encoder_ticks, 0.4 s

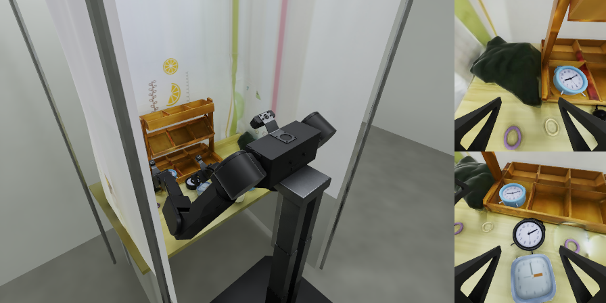R joints -25 1 50 -78 -16 -41 47, 619 13 92, 73 10 -67, 13 -99 0, 99. L joints 31 -16 -26 67 25 14 -38, 731 220 105, 79 -2 -62, -3 -100 0, 97. Torso joints 40. Base. Camera -350 650 1045, 62 -54 -56, -65 -76 0
1763,2055,2614,1162,1864,1584,2587,99,2397,1869,1753,2807,2337,2213,1612,97,40,0,0,2048

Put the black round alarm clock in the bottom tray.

1750,2037,2603,1235,1841,1607,2547,99,2397,1868,1756,2807,2338,2212,1612,98,40,0,0,2048
